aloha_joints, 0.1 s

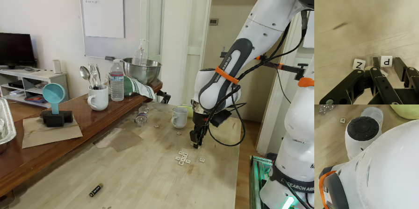R joints -24 -3 0 -163 -1 161 -7, 328 -144 19, 0 0 -100, 29 96 0, 31. Camera 223 634 518, 35 -86 -38, -92 -39 5
[-0.417, -0.051, 0.003, -2.850, -0.012, 2.805, -0.126, 0.35]

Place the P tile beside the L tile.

[-0.415, -0.063, 0.006, -2.853, -0.003, 2.799, -0.138, 0.35]
